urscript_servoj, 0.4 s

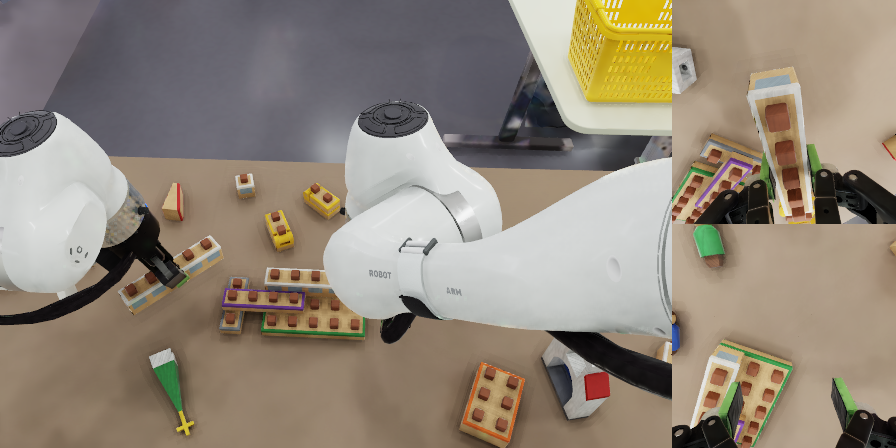R joints 39 6 -1 -125 0 130 105, 422 -71 78, -3 -1 -100, -91 -41 3, 83. L joints -6 -8 -12 -146 -15 151 -139, 470 237 75, 17 -18 -97, 72 69 0, 32. Camera 12 -32 778, 62 3 -78, 4 -100 0
servoj([0.6839, 0.1004, -0.0208, -2.1816, 0.0077, 2.2691, 1.8300]) # right
rq_move(12) # right
servoj([-0.1126, -0.1422, -0.2143, -2.5523, -0.2658, 2.6420, -2.4227]) # left
rq_move(161) # left

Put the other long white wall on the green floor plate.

servoj([0.6628, -0.0055, -0.0224, -2.3136, 0.0042, 2.3028, 1.6776]) # right
rq_move(11) # right
servoj([-0.1570, -0.2055, -0.2370, -2.4721, -0.2577, 2.4807, -2.3756]) # left
rq_move(254) # left
